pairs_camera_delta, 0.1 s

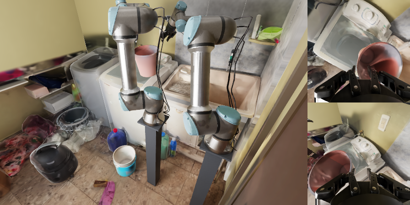R 96 -532 1238, -29 36 89, 89 -24 38, 46. L -176 -489 1232, 20 75 63, 98 -15 -13, 46. Camera 1442, 0 -83 -56

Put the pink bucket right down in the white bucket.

R: position x=+4 y=+1 z=-2 | L: position x=+0 y=+0 z=+0 grip=+1
